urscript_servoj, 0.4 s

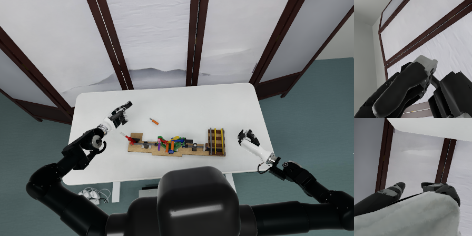R joints 12 -81 34 101 144 -18 -41, 391 -347 219, 94 -18 -29, 13 97 -18, 25, tips -18 140 185, -14 180 189, -25 143 149, -46 148 144, -68 151 138. L joints -80 52 14 -83 -42 6 -2, 549 224 255, 66 -66 36, 65 26 -72, 39, tips 44 113 190, 44 189 193, 49 130 149, 69 135 140, 89 138 130. Camera -7 12 1143, 47 -3 -88, -7 -100 0
servoj([0.2055, -1.4184, 0.5880, 1.7555, 2.5050, -0.3218, -0.7225]) # right
rq_move(189) # right
set_thumb([-0.018, 0.140, 0.185]) # right
set_index([-0.014, 0.180, 0.189]) # right
set_middle([-0.025, 0.143, 0.149]) # right
set_ring([-0.046, 0.148, 0.144]) # right
set_little([-0.068, 0.151, 0.138]) # right
servoj([-1.3962, 0.9133, 0.2518, -1.4492, -0.7413, 0.1027, -0.0307]) # left
rq_move(152) # left
set_thumb([0.044, 0.113, 0.190]) # left
set_index([0.044, 0.189, 0.193]) # left
set_middle([0.049, 0.130, 0.149]) # left
set_ring([0.069, 0.135, 0.140]) # left
set_little([0.089, 0.138, 0.130]) # left

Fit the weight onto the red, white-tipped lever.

rq_move(181) # right
set_index([-0.014, 0.179, 0.189]) # right
servoj([-1.3263, 0.9157, 0.1713, -1.4697, -0.9910, 0.0593, 0.0221]) # left
rq_move(255) # left
